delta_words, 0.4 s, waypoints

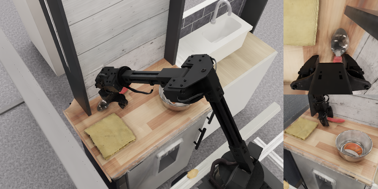R -78 691 457, 8 97 21, -73 -8 68, 50. Camera 707, 0 83 56, 100 0 0

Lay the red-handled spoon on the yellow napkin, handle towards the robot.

R right 6 down 6 away 3 tipnear 10 cw 6 tipleft 7 open 1
